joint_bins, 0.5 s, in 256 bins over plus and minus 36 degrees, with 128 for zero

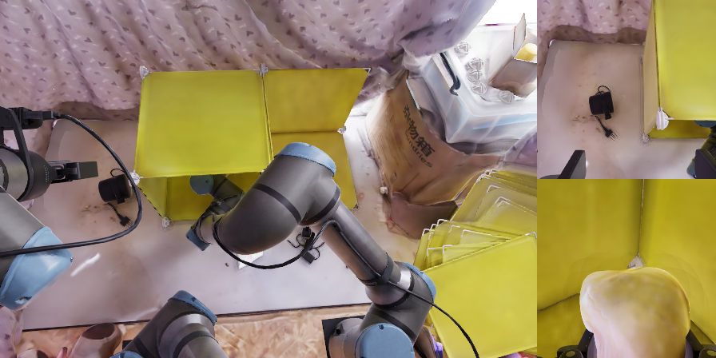R joints -41 -146 -97 -14 38 75, 694 -2 43, 68 -44 -58, -54 -84 1, 65. L joints -46 -53 -109 -86 72 39, 373 329 563, 49 1 -87, 2 -100 0, 88. Camera 79 12 1113, 41 -9 -91, -10 -99 5

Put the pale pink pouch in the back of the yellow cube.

128 128 128 128 128 128 255 128 128 128 128 128 128 255
